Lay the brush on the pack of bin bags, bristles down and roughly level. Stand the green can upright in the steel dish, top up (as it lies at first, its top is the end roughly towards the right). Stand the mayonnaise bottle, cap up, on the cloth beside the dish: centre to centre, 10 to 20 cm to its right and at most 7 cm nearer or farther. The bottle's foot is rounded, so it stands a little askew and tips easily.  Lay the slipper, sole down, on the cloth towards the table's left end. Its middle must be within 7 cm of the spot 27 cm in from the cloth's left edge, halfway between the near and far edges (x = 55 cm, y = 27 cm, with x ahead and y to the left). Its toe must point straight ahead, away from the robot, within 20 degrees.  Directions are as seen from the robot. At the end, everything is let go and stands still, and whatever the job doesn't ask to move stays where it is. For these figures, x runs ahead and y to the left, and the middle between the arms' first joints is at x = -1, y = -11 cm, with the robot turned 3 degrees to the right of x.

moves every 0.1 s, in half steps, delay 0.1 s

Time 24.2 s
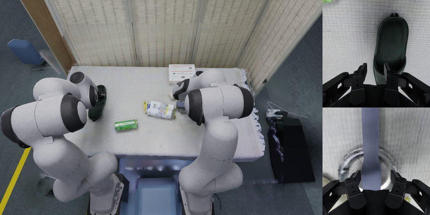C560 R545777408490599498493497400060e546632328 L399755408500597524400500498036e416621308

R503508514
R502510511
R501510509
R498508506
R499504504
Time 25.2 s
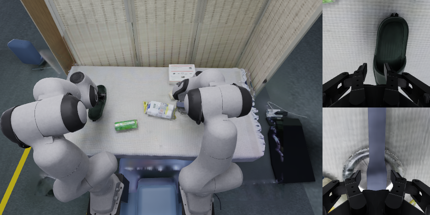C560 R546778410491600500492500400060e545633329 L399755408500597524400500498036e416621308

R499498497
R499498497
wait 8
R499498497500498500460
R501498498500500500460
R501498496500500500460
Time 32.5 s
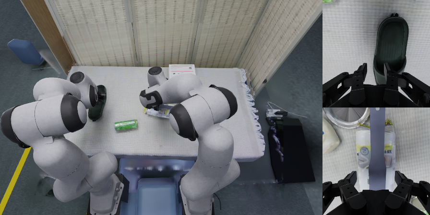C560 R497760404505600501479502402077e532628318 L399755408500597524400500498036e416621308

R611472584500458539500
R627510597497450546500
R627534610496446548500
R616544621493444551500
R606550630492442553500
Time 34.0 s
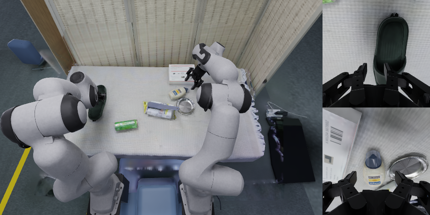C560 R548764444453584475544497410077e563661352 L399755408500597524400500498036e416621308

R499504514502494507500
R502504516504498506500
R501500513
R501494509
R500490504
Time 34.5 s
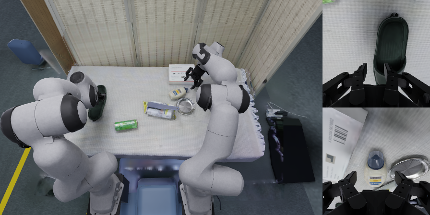C560 R547765446451583473547499412077e563665353 L399755408500597524400500498036e416621308

R500490500
R499494497
R498496495
R498498495
R498498495
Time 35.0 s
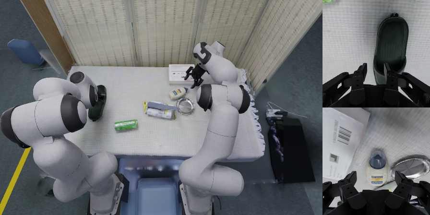C560 R547764447450583474546500411077e564665353 L399755408500597524400500498036e416621308

R498498495
R500498496
R500498494
R500498494
R500498494
R500498496
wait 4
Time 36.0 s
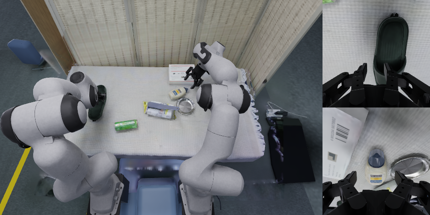C560 R547764446450583474546500411077e563664353 L399755408500597524400500498036e416621308

hold
R501502503
R493516497
R481532493501502498500
R467554485501504498500
R455570478
R453574477
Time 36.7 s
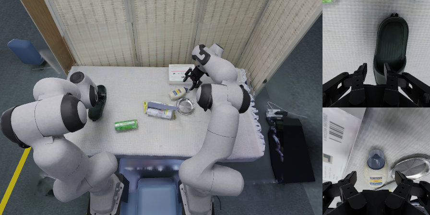C560 R545768444449582474545500411077e563664353 L399755408500597524400500498036e416621308

R454572480
R465558486
R474546494
R487530501
R493520508
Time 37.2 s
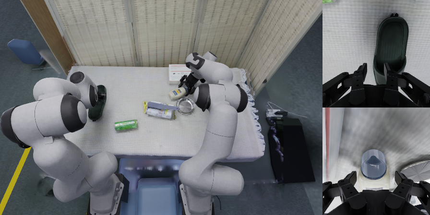C560 R537778439450582474544498410077e561664353 L399755408500597524400500498036e416621308

R497514512
R497512512
R497512512
R497512512
R498512510
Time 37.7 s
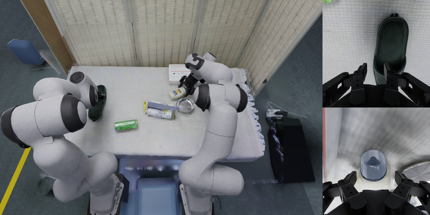C560 R537779439450583474544499410077e561664353 L399755408500597524400500498036e416621308

R497510507
R500508506
R500504506
R502502505
R504500506
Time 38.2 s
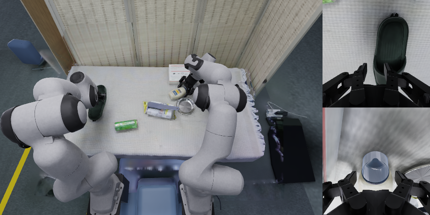C560 R536780440450583475545500410077e560664354 L399755408500597524400500498036e416621308

R504498506
R503498503
hold
hold
hold
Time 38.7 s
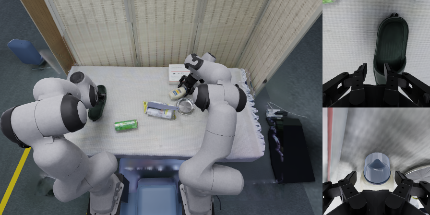C560 R537780441450583475545500410077e560665354 L399755408500597524400500498036e416621308

R500502496
R500502496
R500500496
R500500496
R500500496
R500500496
R500500496
R500500496
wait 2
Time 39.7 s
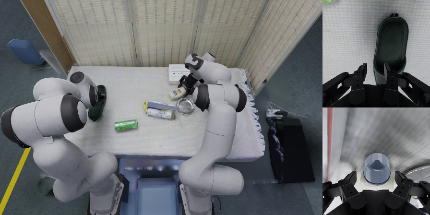C560 R537780441450583475545500411077e560665354 L399755408500597524400500498036e416621308

hold
hold
R500500500500500500460
R500500500500500500460
R500500500500500500460
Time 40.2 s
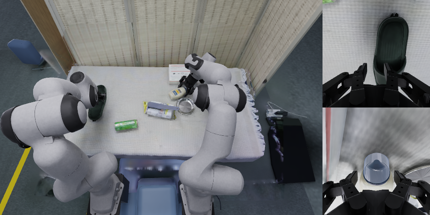C560 R537780441450583475545500411069e560665354 L399755408500597524400500498036e416621308

R500498500500500500460
R499498502500500500460
R499498502500502500460
R499498502500502500460
R499498502500502500460
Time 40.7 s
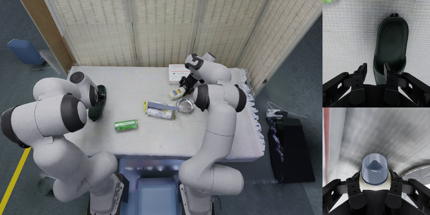C560 R537780440450583474545499411050e560665354 L399755408500597524400500498036e416621308

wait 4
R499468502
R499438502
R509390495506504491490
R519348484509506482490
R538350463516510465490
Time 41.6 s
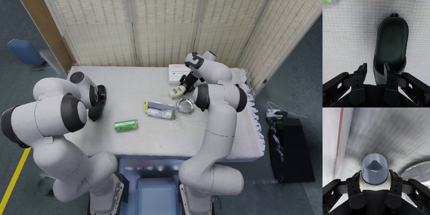C560 R537775442451584477543500410050e559662352 L399755408500597524400500498036e416621308

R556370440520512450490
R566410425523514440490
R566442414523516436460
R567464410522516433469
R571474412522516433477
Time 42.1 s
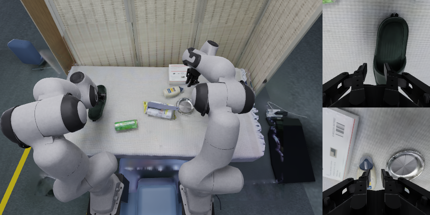C560 R547755439476597492534501406019e553641339 L399755408500597524400500498036e416621308

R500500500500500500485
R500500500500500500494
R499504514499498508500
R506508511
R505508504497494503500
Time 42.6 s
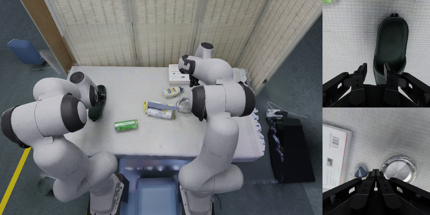C560 R551753436490599497528500404001e549635332 L399755408500597524400500498036e416621308

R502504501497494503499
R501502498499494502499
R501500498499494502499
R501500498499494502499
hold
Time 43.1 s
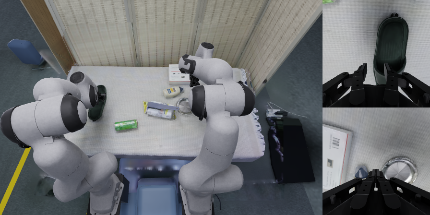C560 R551754436489599497529500404001e550636333 L399755408500597524400500498036e416621308

hold
hold
hold
hold
hold
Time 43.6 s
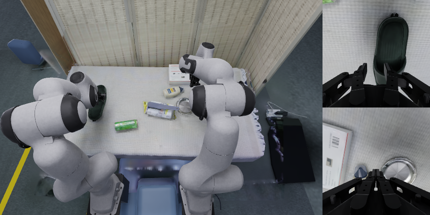C560 R551754436489599496531500405001e550636333 L399755408500597524400500498036e416621308

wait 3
R484510507497500507540
R468518515494500515540
R441532531490498526540
R422544545488496536540
R420548550488496536540
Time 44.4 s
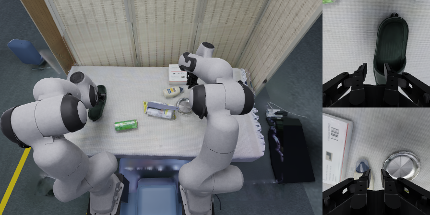C560 R545756438480598493531499405027e551639336 L399755408500597524400500498036e416621308

R426548553489496534540
R454536540491496522540
R476520527496498511532
R493508517499498504523
R498498510499500502515
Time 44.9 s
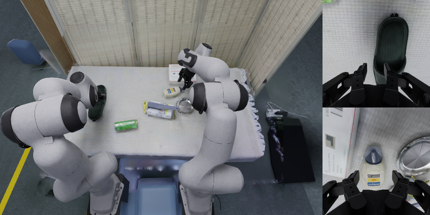C560 R535763444464592487533499405071e553649346 L399755408500597524400500498036e416621308

R498494506500500500506
R499496502
hold
hold
hold
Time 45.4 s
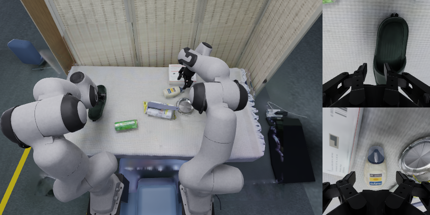C560 R534763445463592487533499406081e553650346 L399755408500597524400500498036e416621308

R493518495
R488536493
R477562489
R470582488
R468588489
R469586490
R474566494505502498500
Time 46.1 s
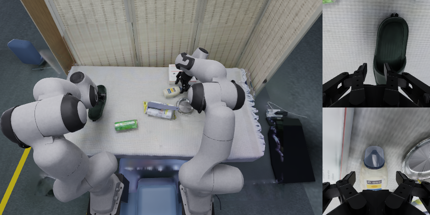C560 R530773442463591484533497406081e553654349 L399755408500597524400500498036e416621308

R482550497505502498500
R491526501507500498500
R497512503508500497500
R500504504508500497500
R500502504508502497500
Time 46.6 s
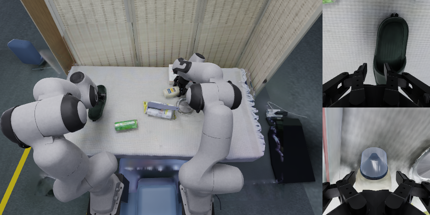C560 R527781441462591484533497406081e552658351 L399755408500597524400500498036e416621308

R500502504506502496500
R501502503506502496500
hold
hold
hold
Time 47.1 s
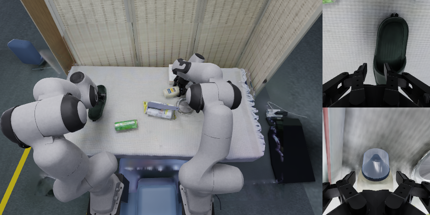C560 R527782442463592486533499405081e552657351 L399755408500597524400500498036e416621308

R501496496
R501496496
R501496498
hold
hold
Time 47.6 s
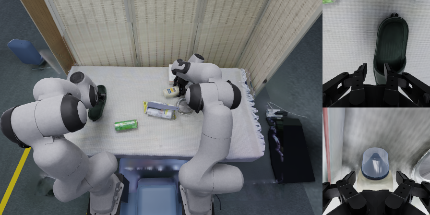C560 R527781442464592487532499405081e551657351 L399755408500597524400500498036e416621308

hold
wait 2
R501500498499500502460
R501500498499500502460
R501500498499498502460
R501500498499498502460
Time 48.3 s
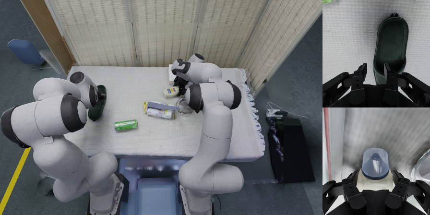C560 R527781442464592487532499405064e551657351 L399755408500597524400500498036e416621308

R499500497499498502460
R499502497499498502460
R499502497499500502460
R499502497497500501460
R499502497497500501460
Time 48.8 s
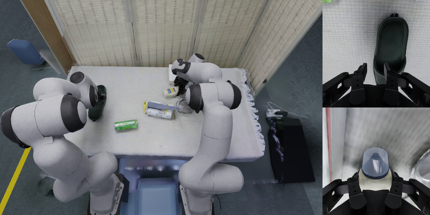C560 R527781442464592487533500405052e551656351 L399755408500597524400500498036e416621308

R499502497
hold
hold
hold
hold
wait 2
